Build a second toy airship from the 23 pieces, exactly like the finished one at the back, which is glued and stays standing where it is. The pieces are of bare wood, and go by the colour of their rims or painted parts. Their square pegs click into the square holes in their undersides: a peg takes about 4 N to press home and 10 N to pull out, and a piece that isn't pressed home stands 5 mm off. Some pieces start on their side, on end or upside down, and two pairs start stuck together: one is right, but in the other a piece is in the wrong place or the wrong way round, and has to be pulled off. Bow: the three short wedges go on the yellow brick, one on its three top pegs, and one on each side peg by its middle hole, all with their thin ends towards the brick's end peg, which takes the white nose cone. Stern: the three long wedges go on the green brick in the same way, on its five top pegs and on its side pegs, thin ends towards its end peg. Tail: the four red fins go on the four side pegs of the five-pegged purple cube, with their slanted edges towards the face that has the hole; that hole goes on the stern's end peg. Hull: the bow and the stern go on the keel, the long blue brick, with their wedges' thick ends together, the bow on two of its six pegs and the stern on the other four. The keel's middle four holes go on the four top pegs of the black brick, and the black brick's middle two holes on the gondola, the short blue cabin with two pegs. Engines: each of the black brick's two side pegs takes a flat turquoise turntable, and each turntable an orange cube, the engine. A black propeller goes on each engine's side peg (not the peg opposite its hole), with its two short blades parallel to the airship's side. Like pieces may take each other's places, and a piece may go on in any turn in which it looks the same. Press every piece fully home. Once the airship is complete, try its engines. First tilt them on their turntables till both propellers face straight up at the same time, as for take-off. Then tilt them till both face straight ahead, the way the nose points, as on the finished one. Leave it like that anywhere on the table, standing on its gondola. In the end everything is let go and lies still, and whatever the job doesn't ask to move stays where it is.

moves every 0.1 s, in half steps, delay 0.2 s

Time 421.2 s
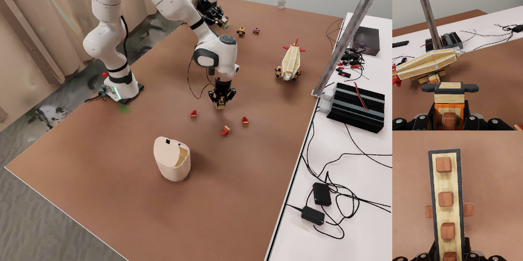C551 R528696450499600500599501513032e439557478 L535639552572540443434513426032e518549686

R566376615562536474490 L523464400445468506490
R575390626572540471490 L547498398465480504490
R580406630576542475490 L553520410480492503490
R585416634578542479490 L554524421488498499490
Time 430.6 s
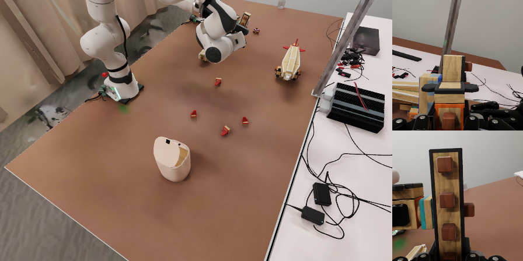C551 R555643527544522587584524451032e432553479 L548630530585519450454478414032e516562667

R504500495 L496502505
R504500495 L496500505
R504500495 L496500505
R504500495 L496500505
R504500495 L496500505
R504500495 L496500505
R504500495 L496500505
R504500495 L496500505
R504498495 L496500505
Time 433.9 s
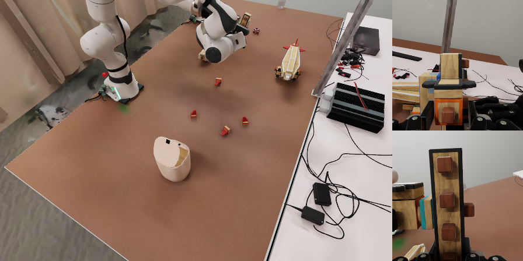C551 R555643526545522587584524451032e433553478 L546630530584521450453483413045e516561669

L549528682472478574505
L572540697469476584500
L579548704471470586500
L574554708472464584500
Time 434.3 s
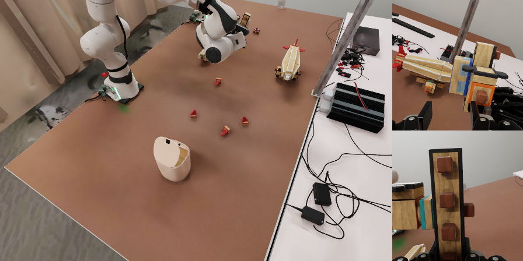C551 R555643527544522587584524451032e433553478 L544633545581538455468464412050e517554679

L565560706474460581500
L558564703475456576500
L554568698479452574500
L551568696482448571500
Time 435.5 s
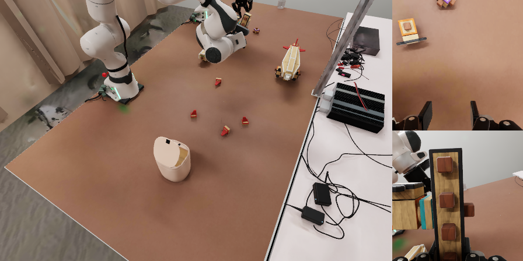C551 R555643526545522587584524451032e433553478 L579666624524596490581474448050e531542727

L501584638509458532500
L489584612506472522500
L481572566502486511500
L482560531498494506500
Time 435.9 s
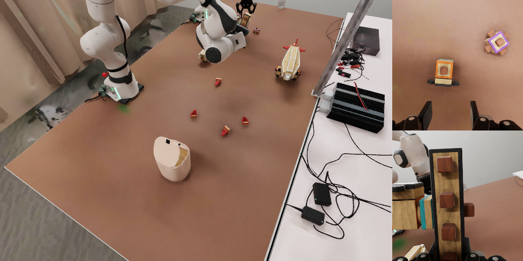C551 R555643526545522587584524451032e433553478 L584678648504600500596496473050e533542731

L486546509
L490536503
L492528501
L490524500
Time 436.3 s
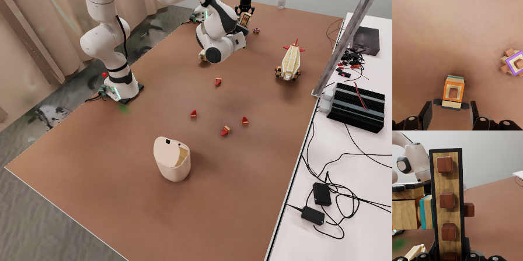C551 R555643526545522587584524451032e433553478 L583686654501600501597499477050e535542728

L490516500
L488512499
L488508499
L488506499
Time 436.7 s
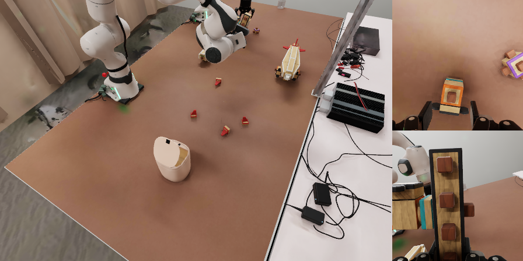C551 R555643526545522587584524451032e433553478 L584689654501600502597499477050e535542724

L488504499
L488504499
L487506500
L487504500
L490502500
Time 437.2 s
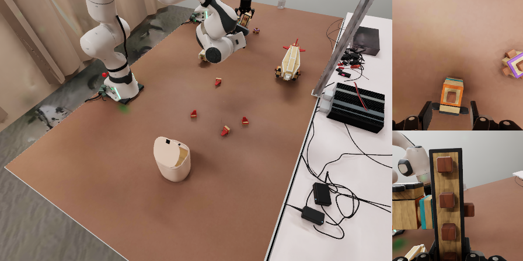C551 R555643526545522587584524451032e433553478 L583689654501600501597499477050e536542724

L494498498
L498496499
L500496497
hold
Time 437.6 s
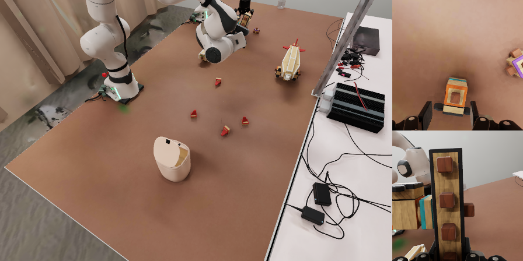C551 R555643526545522587584524451032e433553478 L582690654500600500597500477050e536542724

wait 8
Le497500500
L502496501e491498496
L503496500e481498488
L504496501e472496481
L508498506e466496472
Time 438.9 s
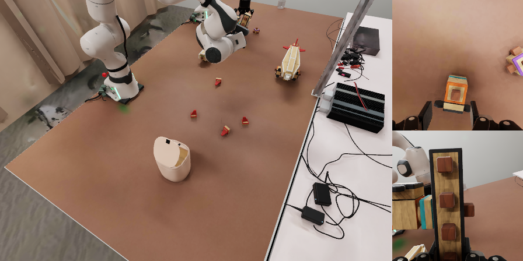C551 R555643526545522587584524451032e433553478 L582690653500600499597500477050e535542724

L507504510e465496466
L505510514e470498463
L501516516e479498462
L498520516507500500500e488500466
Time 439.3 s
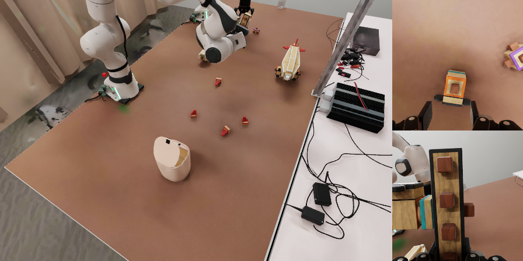C551 R555643526545522587584524451032e433553478 L582688652500600497597499477050e530541722

L498522516e498500473
L498522513
L496522512
L494520511
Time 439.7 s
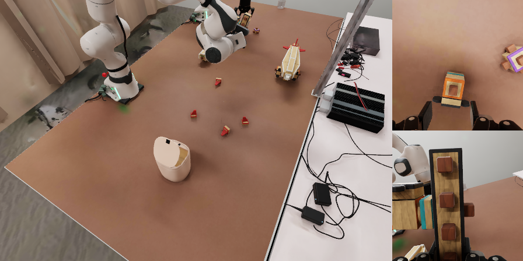C551 R555643526545522587584524451032e433553478 L583687652501600498597498477050e527541720

L494520511
L496518509
L499514504
L500508500
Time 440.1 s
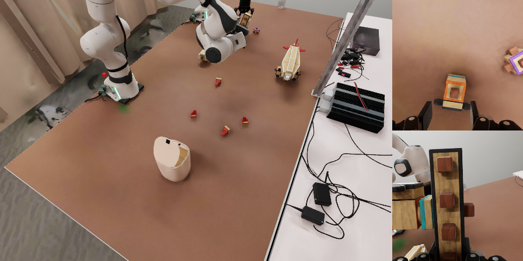C551 R555643526545522587584524451032e433553478 L582688654501600500597499477050e527541719

L502502497
L505498494
L505496494
L504496495
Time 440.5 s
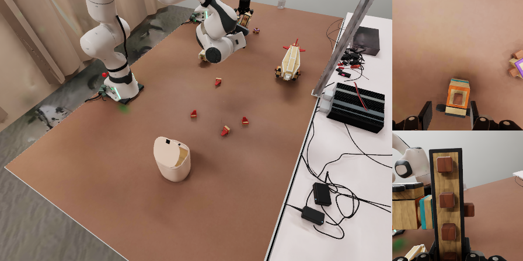C551 R555643526545522587584524451032e433553478 L581690655500600501597501477050e528541718

L504496495
L502498497
hold
hold
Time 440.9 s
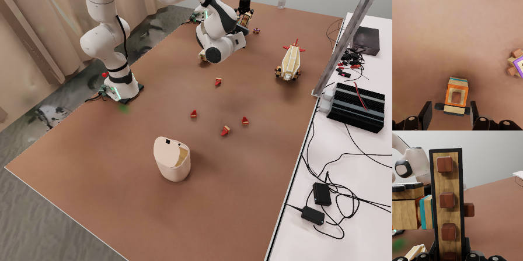C551 R555643526545522587584524451032e433553478 L582690654500600501597500477050e528541718

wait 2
L504504501500514500500
L506510502500528500500
L508514503500528500500
L508518503502522501500
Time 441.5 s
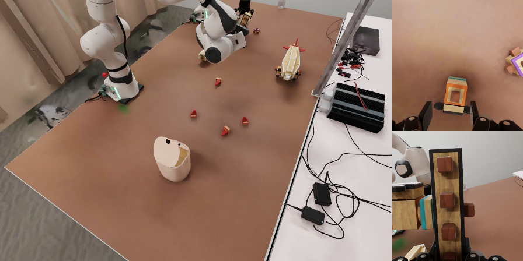C551 R555643526545522587584524451032e433553479 L582690654500600500596500473050e528541717

L508530503502512501500
L506540502500506500500
L506550502
L503558502
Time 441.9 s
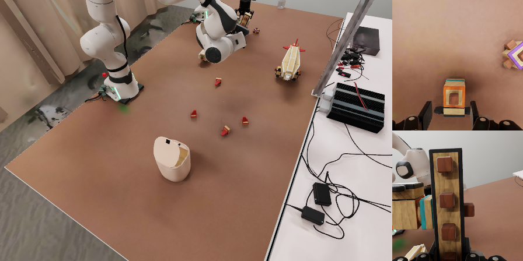C551 R555643526545522587584524451032e433553479 L583692654500600500593500463050e530542715

L502556504
L502552507
L504542505
L505532504
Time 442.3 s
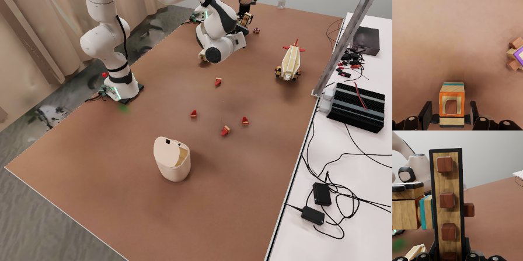C551 R555643526545522587584524451032e433553479 L583699654500600500593499463050e536543709

L506520502
L506510502
L505504504
L505502504
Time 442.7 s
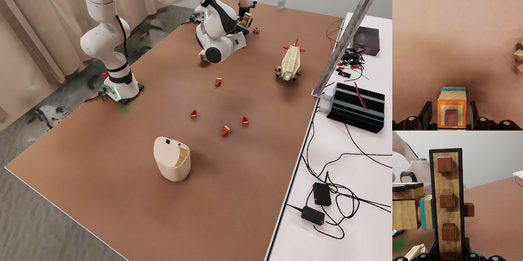C551 R555643526545522587584524451032e433553479 L582704654500600500593500463050e540544705

L504500505
L504500505
L504500505
hold
hold
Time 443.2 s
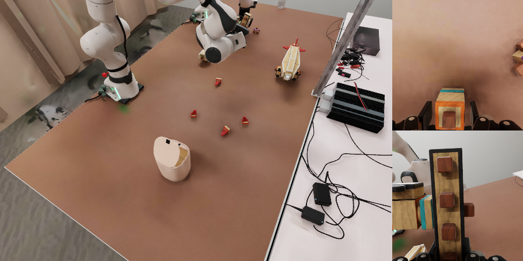C551 R555643526545522587584524451032e433553479 L583704654500600500593500463050e540544704

hold
L496502499
hold
hold
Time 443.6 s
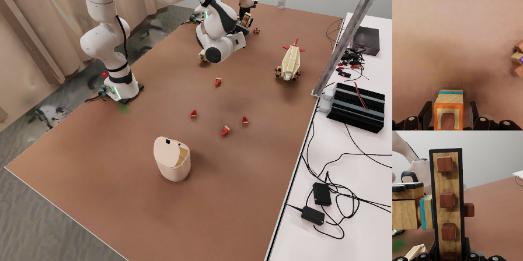C551 R555643526545522587584524451032e433553479 L583704654500600500593500463050e540544704

hold
hold
R504490505 L499500502502498501460
R508480513498500496490 L497500500500498500460
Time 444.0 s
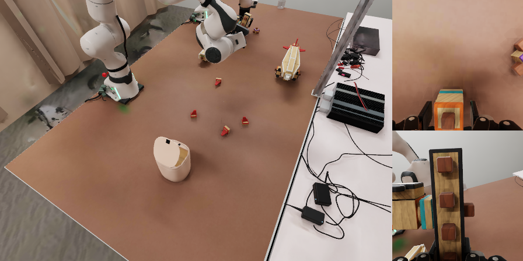C551 R555643526545522587584524451032e432553479 L583704654500600500592500462050e540544704

R514460528487500488490 L497500500500498500460
R522444541475498476490 L497500500500500500468
R527440550458496463490 L497500500500500500469
R531440556446494455490 L497500500500500500469
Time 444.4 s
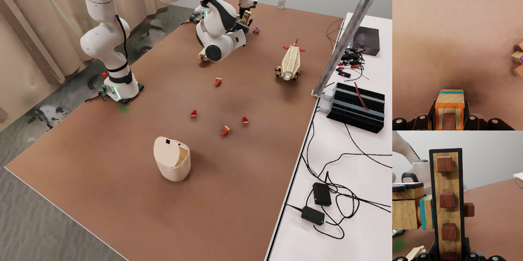C551 R555640528545523586585521451032e431552480 L583704654500600500593500462032e540544704

R531450558440492450490 L499488502
R532460557437490448490 L499478502
R534476555436486449490 L499450502
R535488554434482451490 L499424502
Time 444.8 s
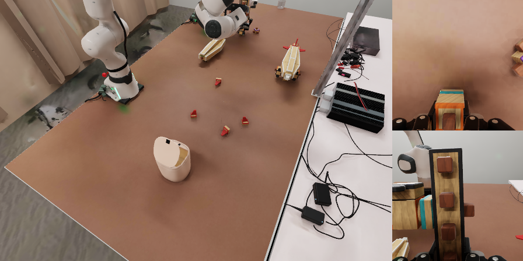C551 R559631537549534580587490452032e425548488 L583704654500600500593500462032e540544705

R539500552433478452490 L502378481496516505490
R543506552432474454490 L504342461491532508490
R546514552432472457490 L507330440481556516490
R550520553434470458490 L504334428474572521490
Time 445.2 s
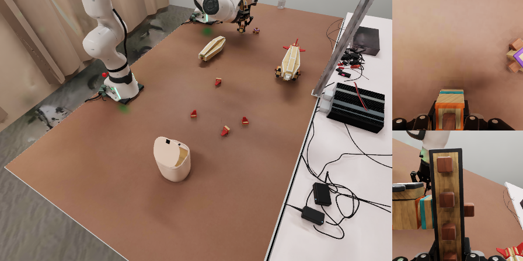C551 R561629546553547571583455467032e422546494 L584697653500600501591501459032e536543710

R556530552434468461490 L502350421468580523490
R562540551434466461490 L499362414465584524490
R566548549435466464490 L499370404462586521490
R567554548436464465490 L500370397460586520490
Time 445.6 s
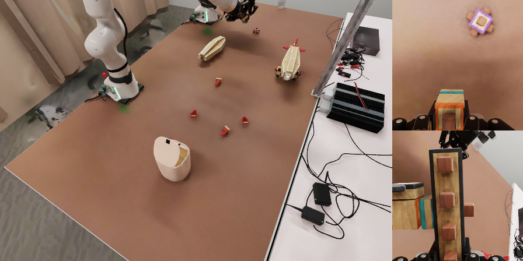C551 R563631554554560559574433499032e424547497 L586675644491599493572501430032e528541723

R568560543446468472490 L500368393455586516490
R570562540458474479490 L501368388454586515490
R566548532475484486490 L504372385450586513490
R561532526486492492490 L507376380448584509490
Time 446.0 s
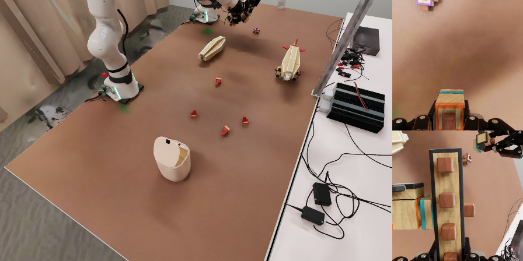C551 R567638561554569548560428535032e431550500 L586657632478596481536490407032e529541725

R554512518495496494490 L508382376445582506490
R549498514 L508384373444582505490
R542494514 L505388374440580503490
R538496513 L503392372437578500490
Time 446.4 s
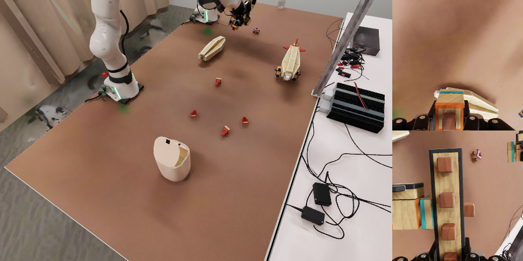C551 R571642564554571545556429543032e436554503 L587640618465589470496467406032e533542721

R533502512 L498396369432576497490
R530508510 L494400365431574496490
R528510509 L479434372442558497490
R528512509 L466466382457544498490
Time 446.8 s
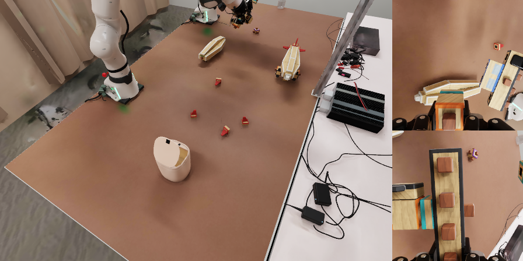C551 R573640564555570545555428543032e436554503 L587627602453579461463443427032e537543711

R525512506 L462494407470528500490
R521508506 L460504430480518503490
R512504504 L471498448485510504490
R504498501 L481490458485506504490
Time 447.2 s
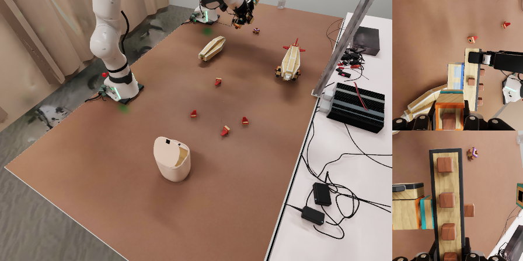C551 R575641565555570545555429544032e438555503 L583625589447574459449433446032e540545702

R498494499 L490480467483504502490
R494494498 L493474470483504502490
R493494500 L493474472486504502490
R493496500 L492474474486504502490
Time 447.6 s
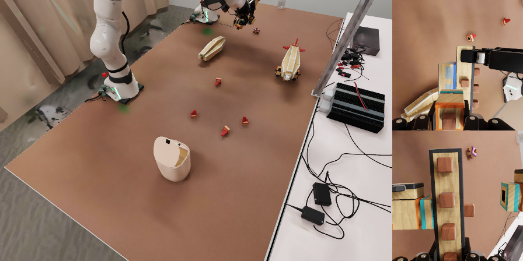C551 R577642565555570546555428544032e440557503 L581628586446574459448433447032e541546700

R491496498 L492474474486504502490
R491496498 L492474474486504502490
R491496498 L494478478488502503490
R491498498 L499484484492502501490
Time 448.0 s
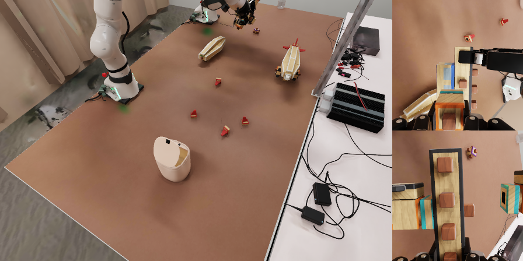C551 R577642565555570546554428544032e440557503 L581627585446573458448432449032e541546700

R492500497 L503492492
R492502497 L504498498
R494504495
R495502496
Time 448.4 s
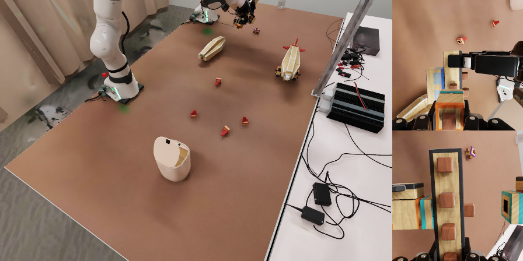C551 R577641566555570546554428544032e440557503 L580625583445571456447429453032e540546700

R497502498
hold
hold
hold
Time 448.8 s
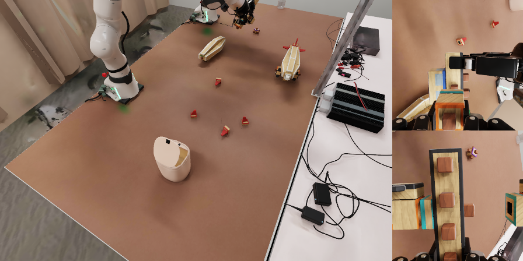C551 R576642565555570545554428544032e440556503 L580625583445571455447429453032e541546700

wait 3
L495504496500498503490
L490508490
L485516486
L481522486
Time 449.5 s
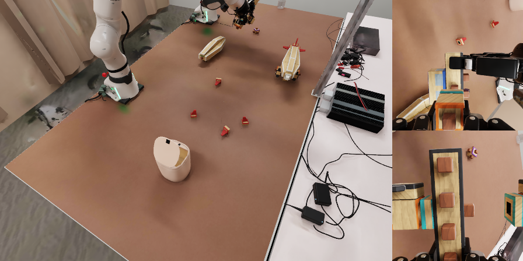C551 R576642565555570545554429544032e439556503 L580625582445570455448429453032e541546699

L484524485
L484524488
L488520493
L488516496
